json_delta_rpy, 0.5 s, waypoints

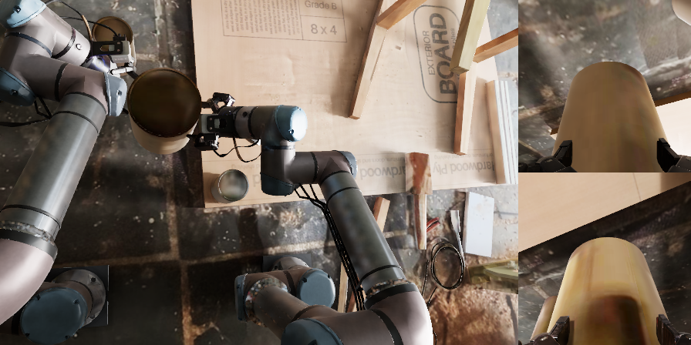R 454 2 188, 22 60 -77, -94 35 1, 88. L 510 154 191, -21 -60 -77, 94 -34 0, 88. Camera 185 97 1118, 14 -27 -95, -3 -96 27

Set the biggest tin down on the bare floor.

{"right": {"position": {"x": 1.7, "y": 16.2, "z": -13.3}, "rotation": {"roll": 0.4, "pitch": -0.3, "yaw": 0.1}}, "left": {"position": {"x": -1.5, "y": 13.4, "z": -15.1}, "rotation": {"roll": -0.3, "pitch": 0.2, "yaw": -0.1}}}
